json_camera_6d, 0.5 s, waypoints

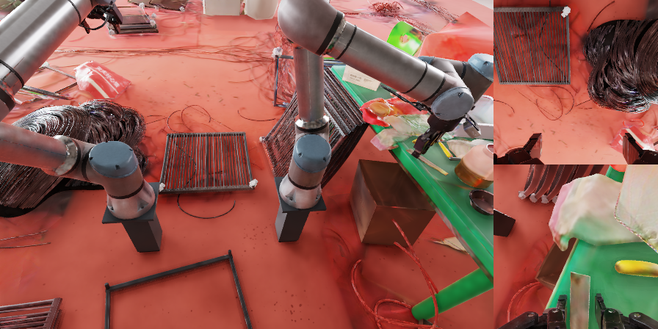R 588 -42 873, -6 69 72, 84 -35 41, 34. L -469 -438 844, -9 25 96, -99 3 -10, 87. Camera 1057, 6 -70 -71
{"right": {"position": [0.588, -0.042, 0.873], "rotation": [-0.533, -0.629, 0.565, 0.844, -0.349, 0.407], "gripper": 0.034}, "left": {"position": [-0.469, -0.438, 0.844], "rotation": [0.053, 0.968, -0.245, -0.994, 0.028, -0.103], "gripper": 0.087}}

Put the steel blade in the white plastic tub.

{"right": {"position": [0.587, -0.035, 0.878], "rotation": [-0.539, -0.628, 0.562, 0.840, -0.351, 0.414], "gripper": 0.034}, "left": {"position": [-0.469, -0.438, 0.844], "rotation": [0.053, 0.968, -0.245, -0.994, 0.028, -0.103], "gripper": 0.087}}
